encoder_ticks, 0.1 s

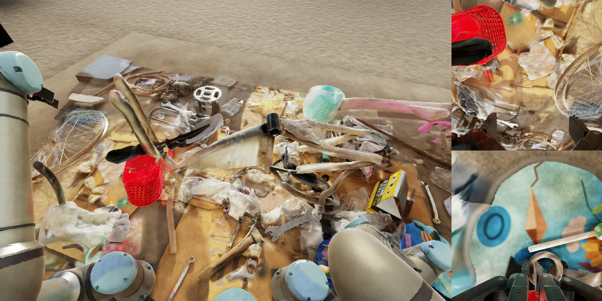R joints -148 -82 -145 -46 94 -37, 59 -610 40, 2 8 -100, 33 94 8, 9. L joints 110 -107 81 -90 -99 17, 378 529 564, 46 0 -89, -1 100 0, 88. Camera -121 -48 960, 65 2 -76, 4 -100 1
369,1116,395,1525,3112,1624,9,3295,826,2965,1025,919,2247,88

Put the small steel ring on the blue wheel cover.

369,1100,388,1548,3111,1625,0,3295,826,2965,1025,919,2247,88
